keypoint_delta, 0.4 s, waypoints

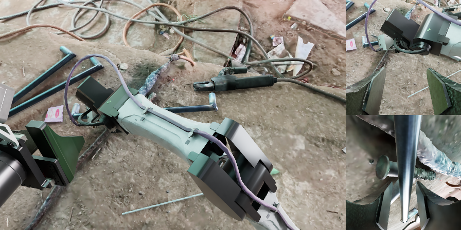R -80 660 289, 1 91 42, -7 -42 90, 38. L -182 383 125, 25 46 85, 97 -18 -19, 65. Camera 696, 0 92 39, 100 0 0

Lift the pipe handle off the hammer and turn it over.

R500500500498498505498502497 L500500500496501501504499499
